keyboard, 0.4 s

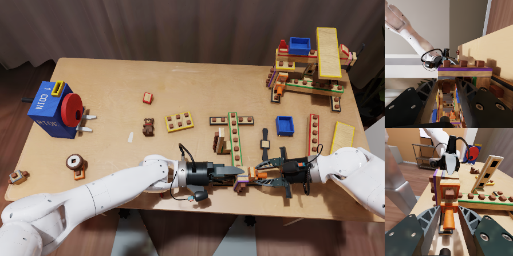R 193 766 242, -86 50 5, 0 -11 99, 31. L 139 732 241, 100 -1 1, 1 100 0, 31. Camera 829, 0 88 47, 100 0 0

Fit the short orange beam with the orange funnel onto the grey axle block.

R> d4 s1 x31 L> d1 s1 x31
